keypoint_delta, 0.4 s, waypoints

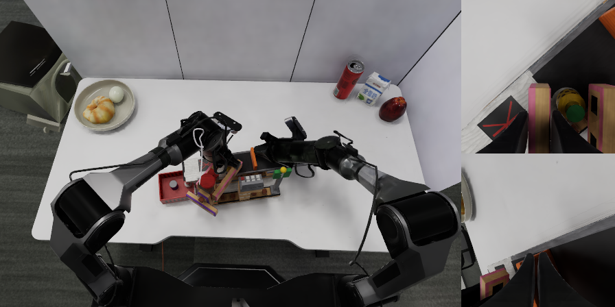R 73 741 351, -69 64 33, 58 77 -28, 0. L -40 724 316, 9 99 14, 84 0 -55, 16. Camera 859, -1 91 42, 100 1 0

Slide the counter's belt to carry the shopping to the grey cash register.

R500500500497497501503504499 L488498504492502506494502492
